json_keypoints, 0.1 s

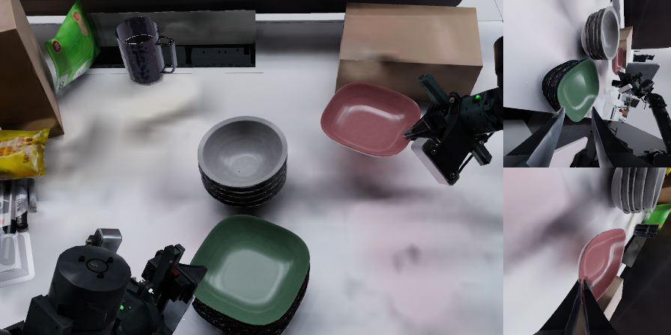R 530 -254 86, 35 58 -74, 38 63 68, 5. L 266 72 132, 60 -53 -60, 40 -46 79, 42. Camera 7 0 708, 60 0 -80, -3 -100 -2
{"right": {"points": [487.8, -323.5, 174.3, 524.8, -261.5, 77.6, 534.4, -245.9, 94.5]}, "left": {"points": [194.0, 135.4, 204.1, 277.9, 58.0, 156.0, 253.3, 86.1, 107.1]}}

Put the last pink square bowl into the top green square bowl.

{"right": {"points": [459.0, -298.0, 197.2, 497.7, -233.9, 102.9, 505.2, -221.5, 116.6]}, "left": {"points": [237.2, 155.6, 193.4, 306.8, 56.3, 160.5, 302.0, 100.7, 100.8]}}
